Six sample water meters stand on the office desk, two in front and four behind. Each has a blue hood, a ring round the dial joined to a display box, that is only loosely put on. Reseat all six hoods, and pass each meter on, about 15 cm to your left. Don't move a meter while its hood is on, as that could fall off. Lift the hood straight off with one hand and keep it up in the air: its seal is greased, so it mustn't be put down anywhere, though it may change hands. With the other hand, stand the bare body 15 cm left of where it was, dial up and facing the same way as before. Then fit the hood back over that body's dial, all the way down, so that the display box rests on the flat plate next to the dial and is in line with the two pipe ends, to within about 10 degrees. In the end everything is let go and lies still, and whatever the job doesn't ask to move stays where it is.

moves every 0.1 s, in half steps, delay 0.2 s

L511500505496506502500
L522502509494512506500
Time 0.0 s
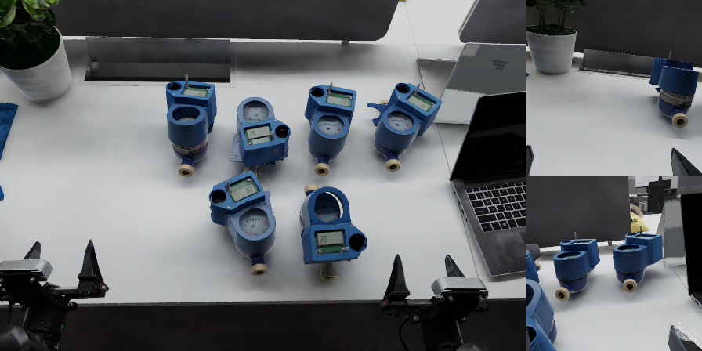C560 R573675310497503600599510503088 L424676315499505600599489501088

L543496518492520509500
L558490525490528512500
L564488529488532516500
L569488529488536516500
L573490530487538518500
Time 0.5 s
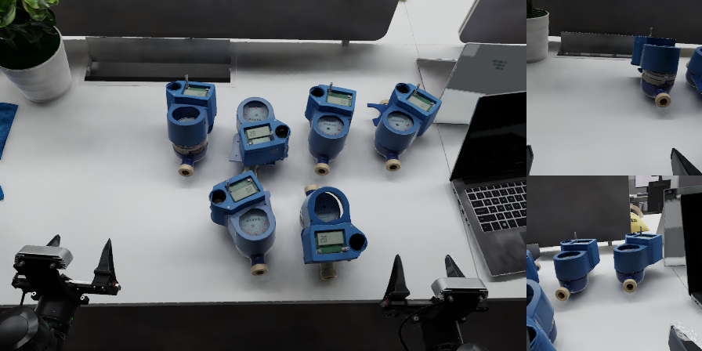C560 R573675310497503600599510503088 L433678320513518597599495487088

L573492530487538518500
L572492529485536516500
L572494529485536516500
L572498529483538515500
L573502527482538517500
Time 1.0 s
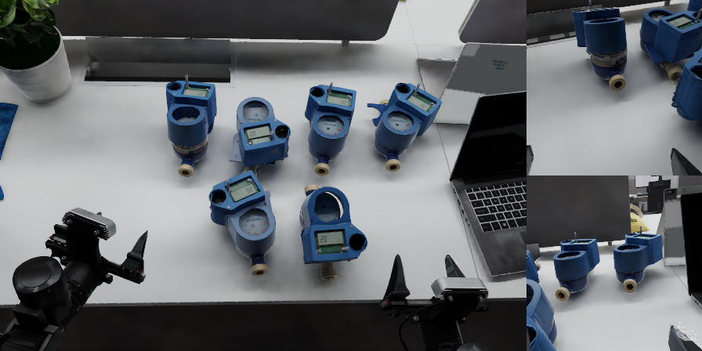C560 R573675310497503600599510503088 L450678327536536586592503460088

L572502524482538517500
L572502524482538517500
L570504523480538516500
L572504522480538516500
L569506518480538516500
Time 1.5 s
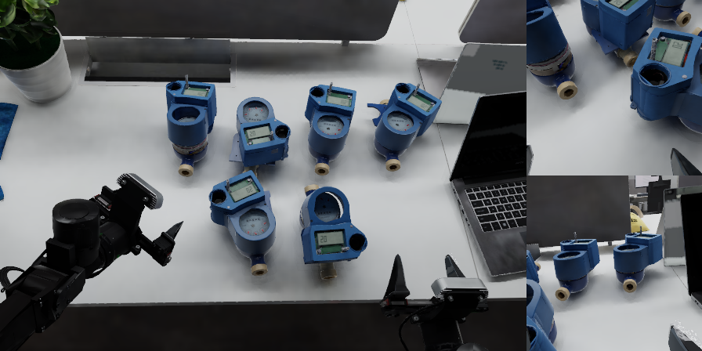C560 R573675310497503600599510503088 L466679335552554566576506435088

L561506515481534514500
L545504507486526510500
L537502505489522507500
L535500505490520505500
L533500504491518506500
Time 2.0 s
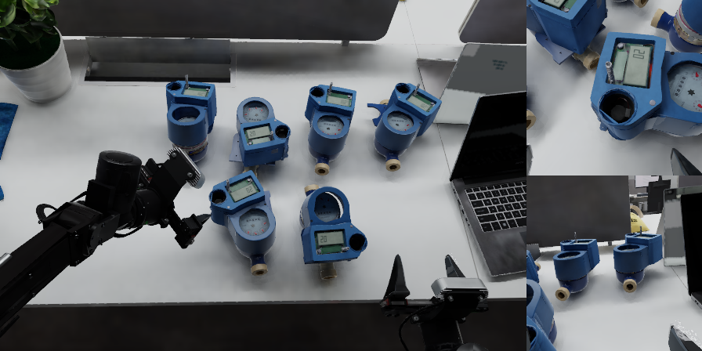C560 R573675310497503600599510503088 L478680340558567546560503420088

L526500500492516505500
L520500498493512503500
L517498499494510501500
L520496498494510501500
L519496500494512501500
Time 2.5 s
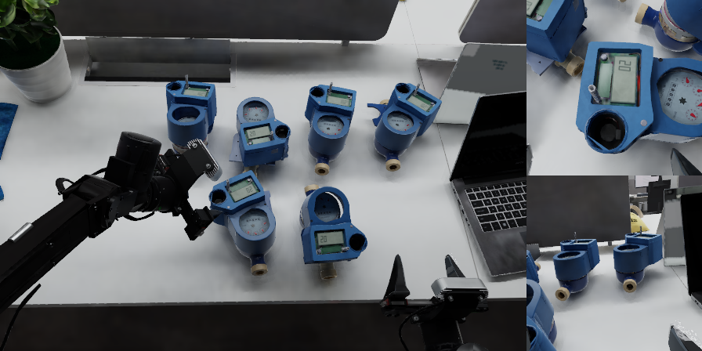C560 R573675310497503600599510503088 L483681342559572537552501415088

L520498498494512501500
L514498497494510501500
L509496494497506501500
L506496494
L506496494
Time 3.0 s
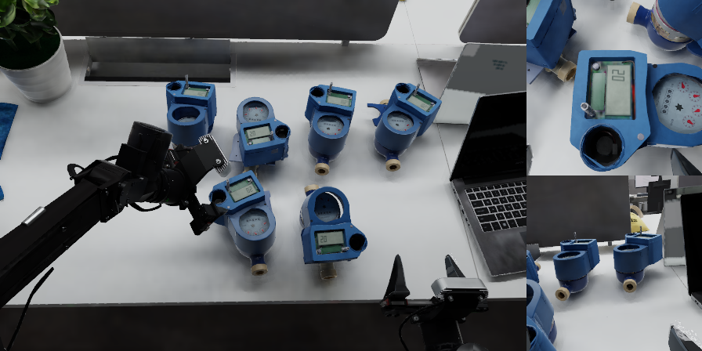C560 R573675310497503600599510503088 L485681343559574532548500412088

L503496495
L503496495
L503496495
L504496498
L503496499
L501496498
hold
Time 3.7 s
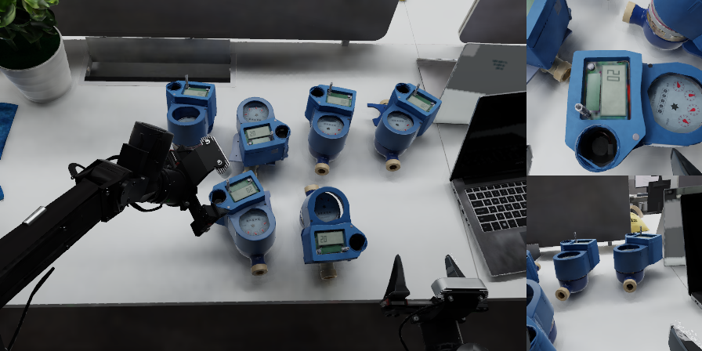C560 R573675310497503600599510503088 L486681342559574531547499412088

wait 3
L513508506501500498500
L526516514
L540532523502502497500
L546540529505500496500
L533536526
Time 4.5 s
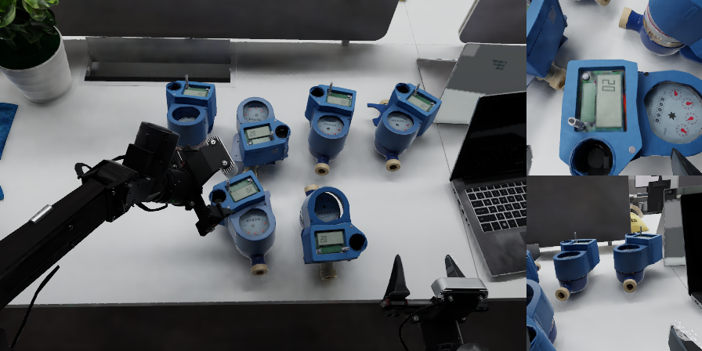C560 R573675310497503600599510503088 L490684343561573530545499411088

L522536518
L508528514
L504522509
L500512507501496503461
L498510506499498502461
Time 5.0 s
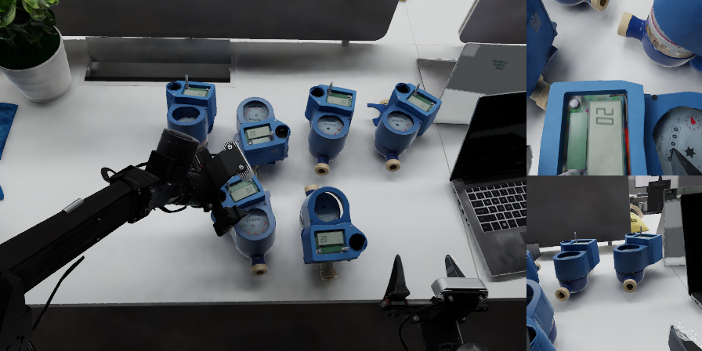C560 R573675310497503600599510503088 L496690346563571531545500410088

L498508506499498502474
L500508500497500501481
L500508500497500501481
L500508500497500501481
L503490502501500498490
L506472506505500496490
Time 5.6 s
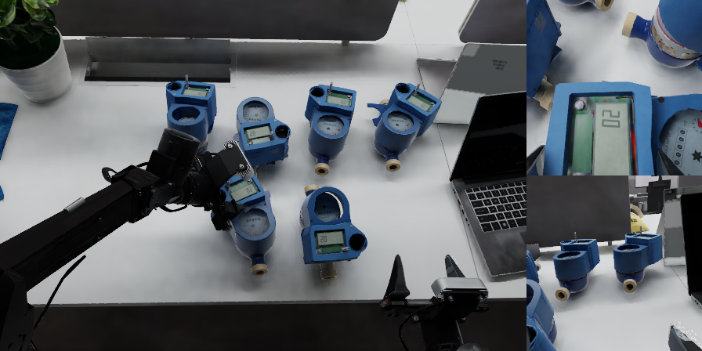C560 R573675310497503600599510503088 L495690347562572532545501411069

L504448505
L504428505
L504420505505500496490
L502424504505500496490
L502450501
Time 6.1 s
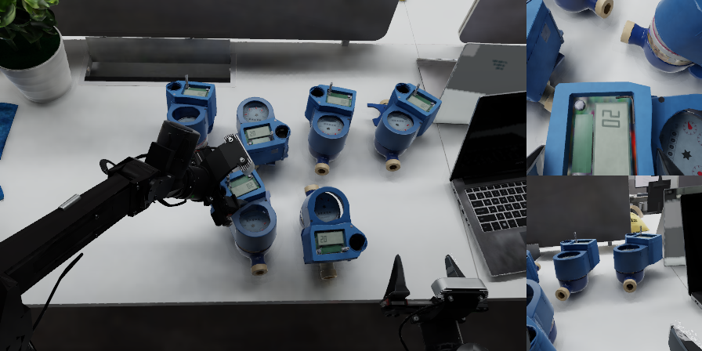C560 R573675310497503600599510503088 L496682348562572532545501411069

L502470501
L502480504
L501478506505498496490
L503478507505498496490
L503478507507498497490
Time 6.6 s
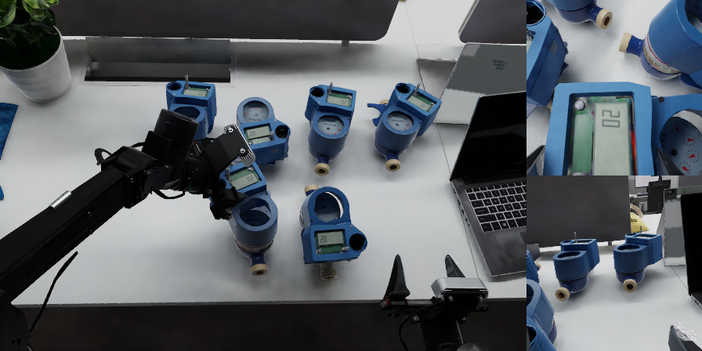C560 R573675310497503600599510503088 L496679347562572531545500411069

L502480504507500497490
L502486504
L501492506
L501496503
hold
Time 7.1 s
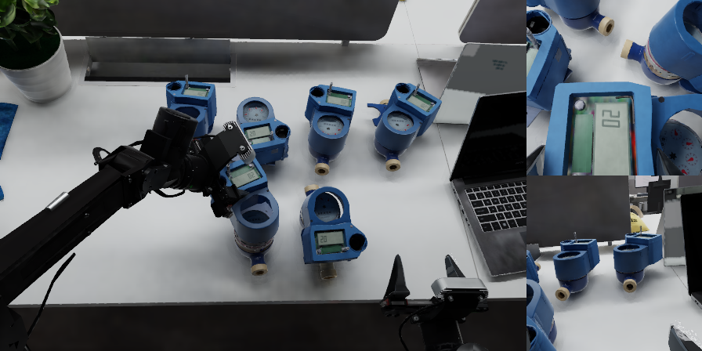C560 R573675310497503600599510503088 L496676348563571533545501411069

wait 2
R481498504494500498500 L481500500
R461498509487500499500 L463498503500504500490
R446490513481504497500 L444498502499508502490
R442486517479508496500 L434500499496512502490
R449484517482508498500 L442500491496512502490
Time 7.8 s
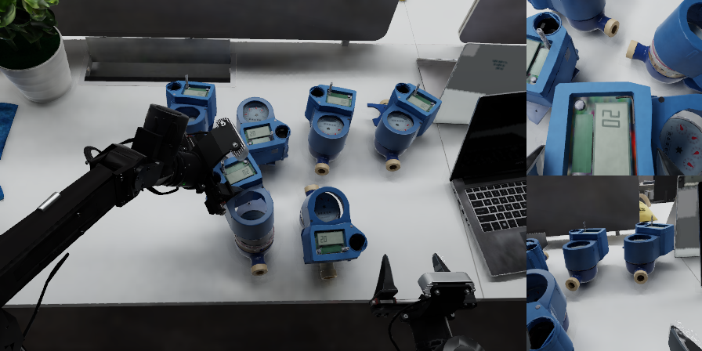C560 R565676311494513599599509505088 L491675349563570534545503411069

R450486516481508500500 L442498491497514501490
R442486517478508501500 L438496494498514499490
R434492518475506498500 L434498492496516500490
R460496510484506499500 L458498492496512500490
R460498510484506499500 L461502490497512498490
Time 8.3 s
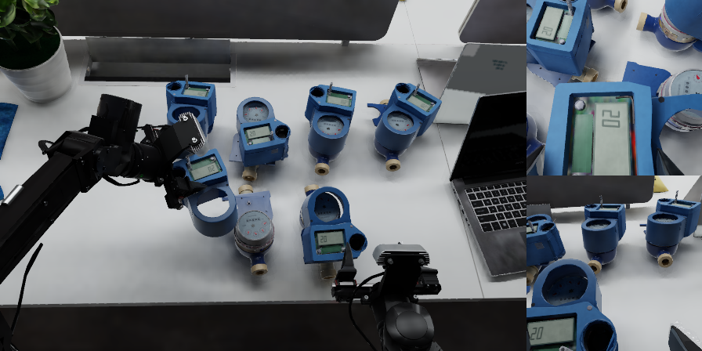C560 R549674316496532595600507502088 L474674350564571529539503408069

R446496513481506497500 L453508489495514497490
R431494516476504497500 L433512493494514498490
R461496509482504498500 L455512493493510500490
R461500509482504498500 L461512487492512497490
R445502512477504495500 L454514487493514496490
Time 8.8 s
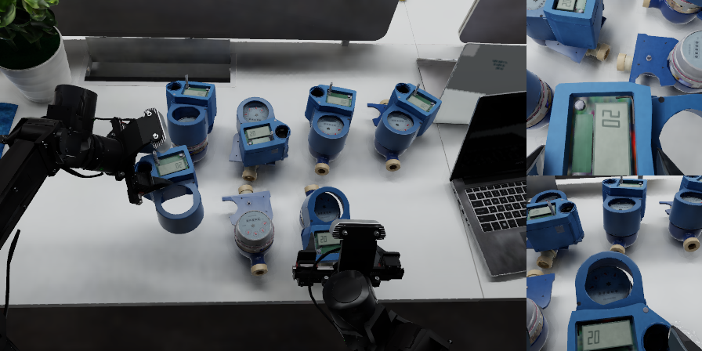C560 R536673319498546589600505500088 L460674352564572526534504406069

R429502514474502496500 L434518492493514496490
R458504507481502497500 L459516490492510497490
R462516504481502497500 L465514488493512496490
R450524508479502496500 L458516488493514496490
R434532510476502497500 L438522489492512495490
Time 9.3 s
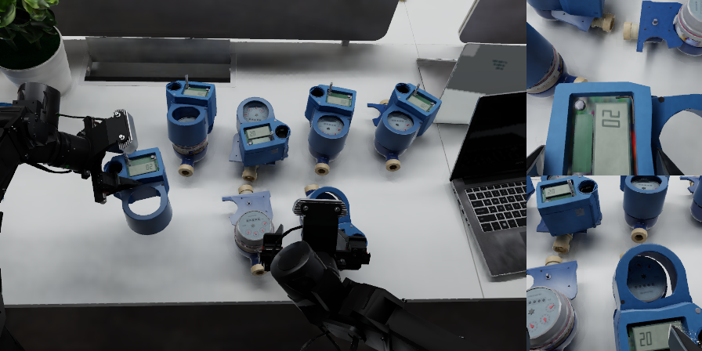C560 R524673322500560580600503498088 L449676352565573521526504404069

R459522505483502497500 L461518487492510495490
R469524504485502498500 L474514486493510493490
R471526505487502499500 L477510488494510491490
R468532506487500499500 L470512488491508492490
R475526503489500498500 L474512486491506492490
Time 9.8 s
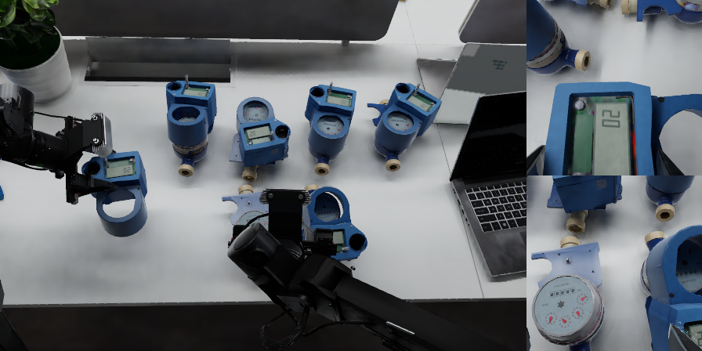C560 R512680325501571570600501497088 L437679353566573517520504402069

R482516503492500497500 L486508484491506492490
R485512502495502497500 L492506486491506492490
R487510501495502497500 L494506487493504493490
R490510501 L494506487491502492490
R493508500496500500500 L494506487491502492490
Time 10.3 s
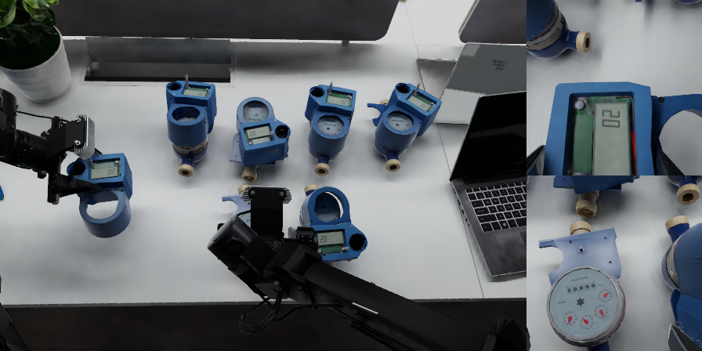C560 R507685326502575566600500496088 L430681353566574514516505401069

R491508499496500500500 L496506488491502492490
R490508501495500497500 L497504486491502492490
R494506501 L500504486491502492490
L504504486491502492490
L509502486491500492490
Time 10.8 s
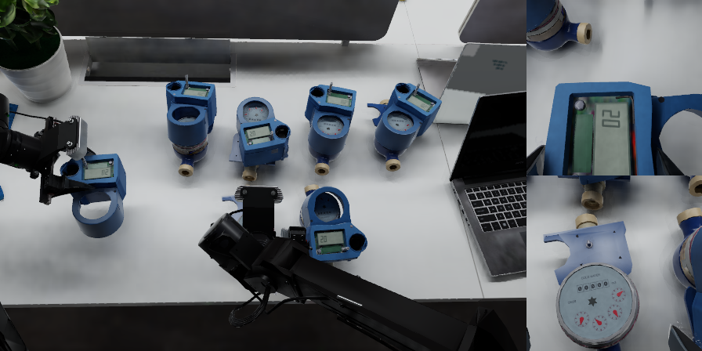C560 R504688326503578563600499497088 L427682353566574514515505401069

L509500486490500494490
L509500486490500494490
L510502485490500494490
L509502489493500493490
L506500494496500495490
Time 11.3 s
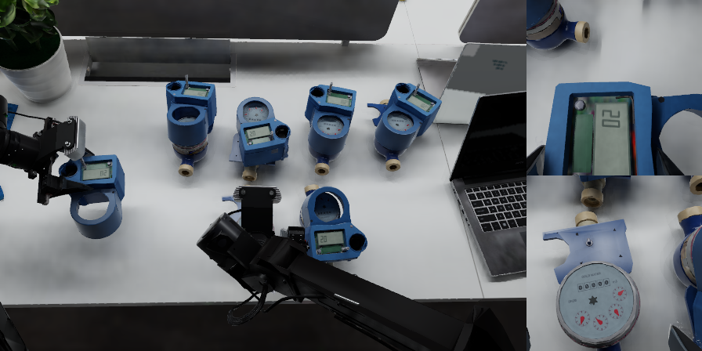C560 R504688326503578563600499497088 L427682352567573512515502401069

L505500496
hold
hold
hold
hold
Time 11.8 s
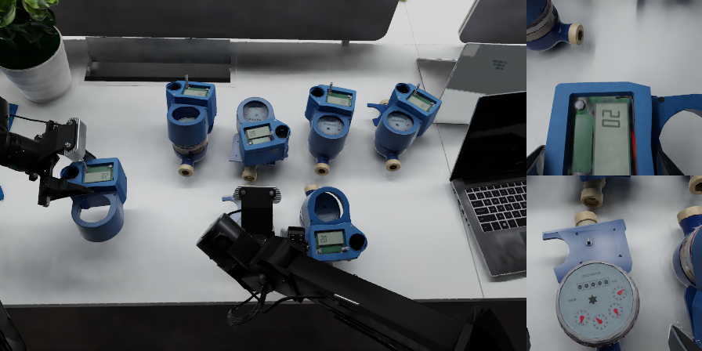C560 R504688326503578563600498497088 L428683352568572511515500401069

R498514506
R495530511
R494548517499498502500
R493558522
R492556523
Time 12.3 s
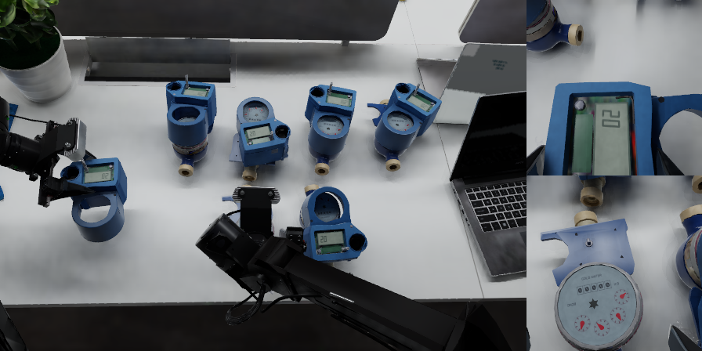C560 R504692328504578563600498496088 L428683351568572510515500401069

R492552521
R494542517
R495536516
R495524511
R496516507
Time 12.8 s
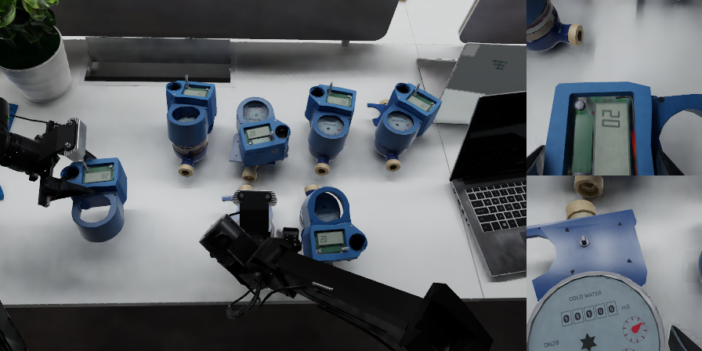C560 R503703332504578563600498496088 L428683351568572510515500401069

R498510503499498502470
R500508500499498502470
R497506498499496502481
R496506500499496502481
R496506500497498501481
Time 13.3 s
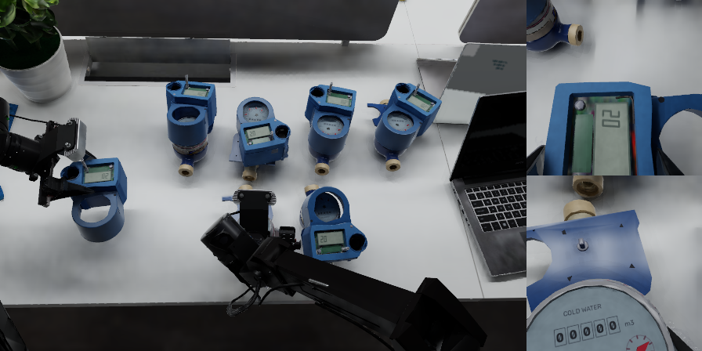C560 R504704333504577564600499496078 L428683351568572510515500401069

R493490507503498507490
R489472514508500510490
R478442517510500511490
R469414518514502511490
R443416519514504511490
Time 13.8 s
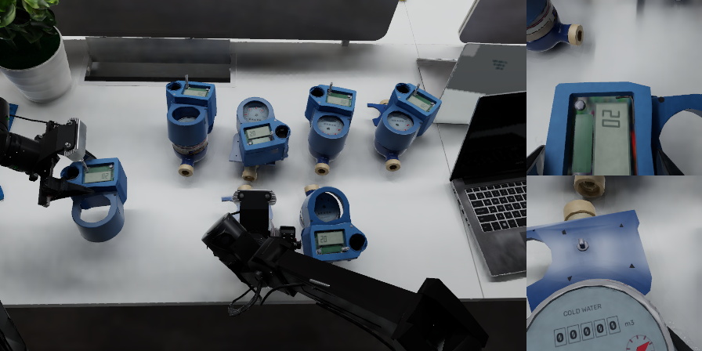C560 R503704333503578563600499497078 L428683351568572510515500401069

R425430521520506510490
R421448521518508509490
R427456518517508503490
R431450523518510505490
R432444525520512506490
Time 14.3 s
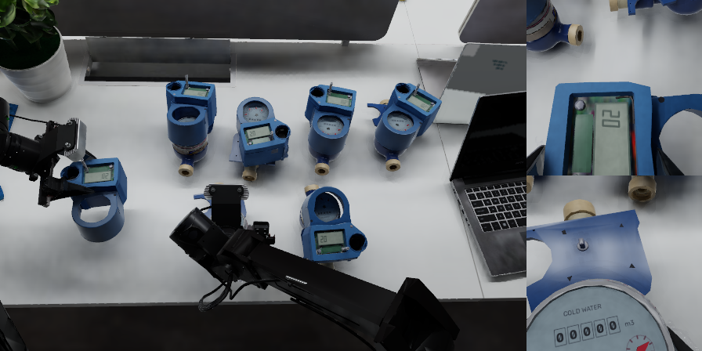C560 R487700332499580560600501501078 L428683351568572510515500401069

R430442524522512507490
R428444523521510504490
R439446521521510504490
R456458522521510504490
R468466525519510503490
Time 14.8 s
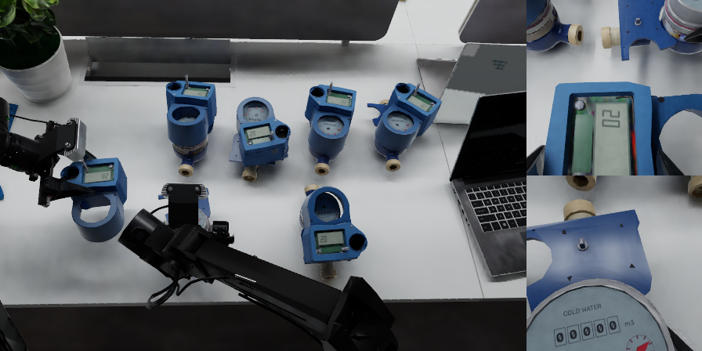C560 R469699332498580560600502500078 L428683351568572510515500401069

R486480529518510502490
R502486527516510501490
R509490520513508499490
R512506515508506495490
R513506513508504495490
